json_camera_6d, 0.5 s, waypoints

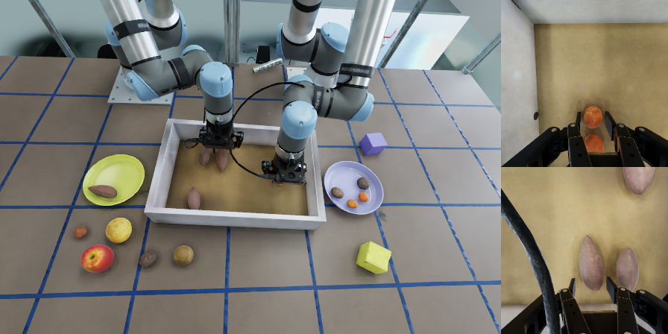R -97 -58 807, -6 50 86, -100 -6 -4, 55. L 97 41 773, -6 51 86, -100 -6 -3, 40. Camera 708, 6 -50 -86
{"right": {"position": [-0.097, -0.058, 0.807], "rotation": [-0.030, 0.862, -0.505, -0.997, -0.059, -0.040], "gripper": 0.055}, "left": {"position": [0.097, 0.041, 0.773], "rotation": [-0.035, 0.859, -0.511, -0.998, -0.059, -0.031], "gripper": 0.040}}

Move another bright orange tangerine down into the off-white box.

{"right": {"position": [-0.114, -0.089, 0.736], "rotation": [-0.022, 0.865, -0.502, -0.998, -0.049, -0.042], "gripper": 0.054}, "left": {"position": [0.119, 0.002, 0.701], "rotation": [-0.035, 0.859, -0.510, -0.998, -0.059, -0.031], "gripper": 0.040}}
